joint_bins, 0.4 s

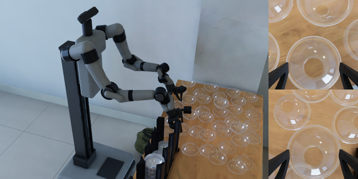R joints -24 0 -9 -80 11 69 0, 664 -116 83, 52 11 -85, 21 -98 -1, 78. L joints -9 16 -15 -108 18 75 -1, 572 125 55, 48 -18 -86, -35 -94 0, 78. Torso joints 696. Base. Camera 927 -1436 1239, -32 76 -56, 92 39 0

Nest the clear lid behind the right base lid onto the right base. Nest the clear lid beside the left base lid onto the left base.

160 137 124 67 140 157 146 215 125 127 131 119 132 139 130 217 128 128 128 128
